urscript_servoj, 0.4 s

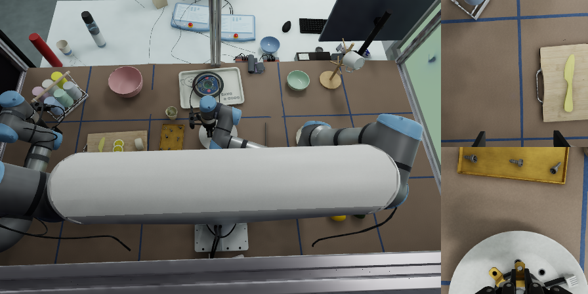R joints 30 -30 69 -88 110 -24, 476 43 67, 0 -1 -100, 100 3 0, 14. L joints -87 -80 -104 -80 -135 4, 390 809 215, -13 2 -99, -4 -100 -2, 88. Camera -165 23 1438, 37 -2 -93, -4 -100 1
servoj([0.5158, -0.5318, 1.2113, -1.5360, 1.9129, -0.4102]) # right
rq_move(213) # right
servoj([-1.5125, -1.4024, -1.8145, -1.4010, -2.3589, 0.0703]) # left
rq_move(0) # left

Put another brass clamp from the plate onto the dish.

servoj([0.5105, -0.5332, 1.1933, -1.5177, 1.9101, -0.4060]) # right
rq_move(254) # right
